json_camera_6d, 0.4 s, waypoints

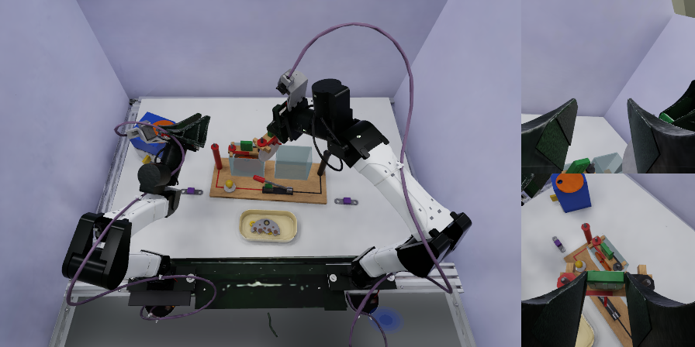R 38 -134 748, -70 -35 62, 67 -64 39, 40. L -165 -151 773, 33 -94 -7, 56 26 -79, 55. Camera 942, 0 -50 -86
{"right": {"position": [0.038, -0.134, 0.748], "rotation": [-0.262, -0.686, -0.678, 0.666, -0.637, 0.387], "gripper": 0.040}, "left": {"position": [-0.165, -0.151, 0.773], "rotation": [-0.760, -0.217, -0.613, 0.561, 0.258, -0.787], "gripper": 0.055}}

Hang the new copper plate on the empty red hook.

{"right": {"position": [0.042, -0.145, 0.738], "rotation": [-0.231, -0.664, -0.711, 0.696, -0.623, 0.356], "gripper": 0.026}, "left": {"position": [-0.200, -0.162, 0.796], "rotation": [-0.851, 0.044, -0.523, 0.521, -0.057, -0.852], "gripper": 0.056}}
